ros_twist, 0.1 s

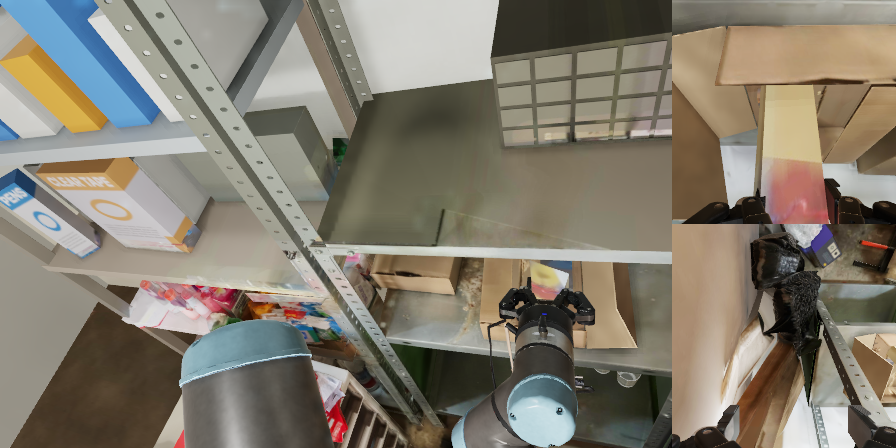R 372 -360 428, 47 1 -88, -1 100 1, 87. L 572 9 153, 86 0 -51, 0 100 0, 47. Camera 140 -3 929, 54 43 -73, 24 -90 -35

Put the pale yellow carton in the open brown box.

right_twist: {linear: {x: 0.000, y: 0.000, z: 0.000}, angular: {x: 0.00, y: 0.00, z: 0.00}}
right_gripper: {position: 0.087}
left_twist: {linear: {x: 0.002, y: 0.000, z: -0.026}, angular: {x: 0.00, y: 0.00, z: 0.00}}
left_gripper: {position: 0.007}
